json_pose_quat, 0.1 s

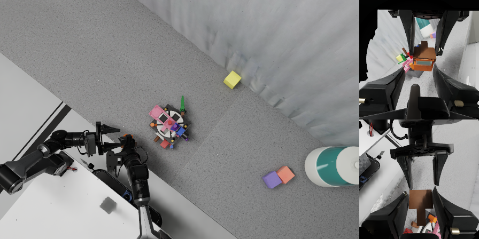R 243 78 143, 15 62 -77, 70 48 53, 46. L 247 119 114, 65 -75 -10, -67 -51 -54, 57. Camera 274 -165 1503, 13 9 -99, 61 -79 1
{"right": {"position": [0.243, 0.078, 0.143], "rotation": [0.060, -0.385, -0.858, -0.333], "gripper": 0.046}, "left": {"position": [0.247, 0.119, 0.114], "rotation": [0.095, 0.560, -0.486, 0.664], "gripper": 0.057}}

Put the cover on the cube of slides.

{"right": {"gripper": 0.000}, "left": {"position": [0.236, 0.123, 0.113], "rotation": [0.109, 0.559, -0.493, 0.658], "gripper": 0.058}}
